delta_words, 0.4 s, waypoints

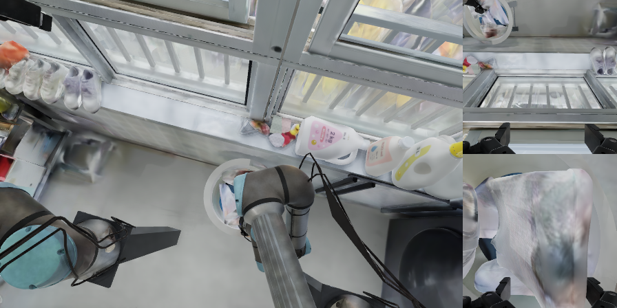R 39 1298 52, -26 93 25, 8 28 -96, 88. L -328 330 318, 12 89 44, -96 0 27, 88. Camera 1097, 0 96 27, 100 0 0

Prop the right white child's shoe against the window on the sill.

R left 17 down 16 away 13 tipaway 0
